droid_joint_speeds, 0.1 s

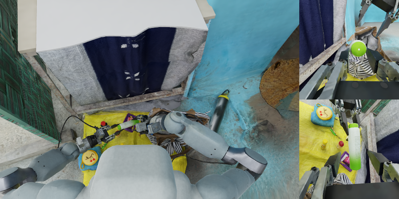R joints -33 48 -29 109 -10 -17 -44, 394 47 296, 21 67 -72, 85 24 47, 58. L joints 44 -32 43 -80 -51 -45 27, 390 121 267, 47 -88 -8, -88 -48 0, 33. Camera -2 -21 1483, 42 -1 -91, -1 -100 1

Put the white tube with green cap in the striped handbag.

[0.00, 0.00, 0.00, 0.00, 0.00, 0.00, 0.00, 0.43, 0.04, 0.00, -0.05, 0.00, 0.01, 0.01, 0.01, 0.84]
